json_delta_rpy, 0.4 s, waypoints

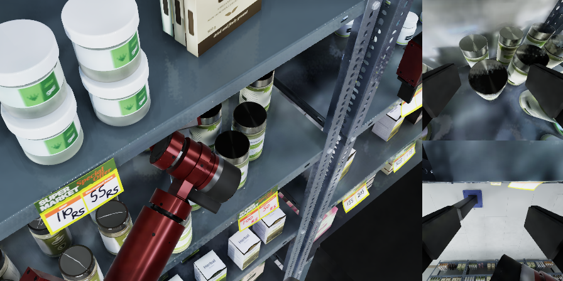R 290 -435 113, 0 -2 -100, 1 -100 2, 78. L 564 31 146, 76 -30 -58, -37 -93 0, 78. Camera 5 318 888, 46 -36 -81, -62 -78 0

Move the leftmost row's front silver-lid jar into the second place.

{"left": {"position": {"x": -132.1, "y": -0.5, "z": -6.9}, "rotation": {"roll": 0.2, "pitch": -0.2, "yaw": -16.0}}}
